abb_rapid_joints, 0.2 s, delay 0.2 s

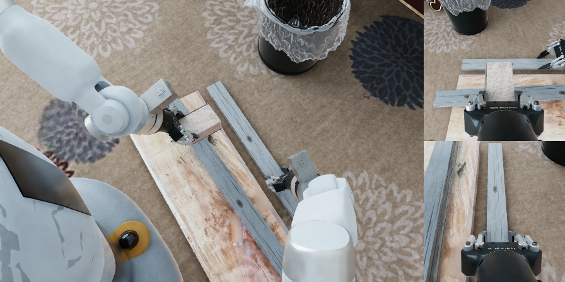R joints 0 83 -103 29 67 9 -32, 508 -48 19, 9 48 -87, 99 -16 1, 48. L joints 18 -35 62 -113 -92 7 -56, 379 151 171, 49 -8 -87, -15 -99 1, 59. Camera 156 -204 1128, 23 29 -93, 78 -63 0
T_ROB_R: MoveAbsJ [0.3,83.1,-102.9,29.3,67.1,8.6,-31.6], vmax, fine, tool0;
T_ROB_R: g_MoveTo 48.0;
T_ROB_L: MoveAbsJ [18.1,-35.2,62.0,-112.7,-92.4,7.3,-56.2], vmax, fine, tool0;
T_ROB_L: g_MoveTo 58.6;

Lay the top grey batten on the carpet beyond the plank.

T_ROB_R: MoveAbsJ [0.2,83.2,-102.7,29.4,67.1,8.9,-31.6], vmax, fine, tool0;
T_ROB_R: g_MoveTo 3.8;
T_ROB_L: g_MoveTo 48.4;
